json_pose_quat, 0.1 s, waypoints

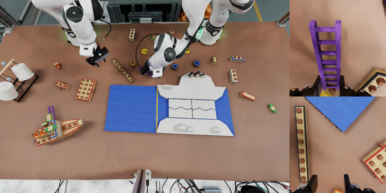R 330 -263 172, 0 0 -100, 66 -76 0, 48. L 306 -4 49, -26 -42 -87, 86 -51 -1, 31. Camera 826 30 936, -33 -2 -94, 0 100 -2
{"right": {"position": [0.330, -0.263, 0.172], "rotation": [0.000, 0.937, 0.350, 0.000], "gripper": 0.048}, "left": {"position": [0.306, -0.004, 0.049], "rotation": [0.120, 0.841, 0.479, -0.223], "gripper": 0.031}}

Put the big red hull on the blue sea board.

{"right": {"rotation": [0.003, 0.937, 0.349, -0.001]}, "left": {"position": [0.251, 0.013, 0.068], "rotation": [0.128, 0.838, 0.480, -0.226], "gripper": 0.000}}
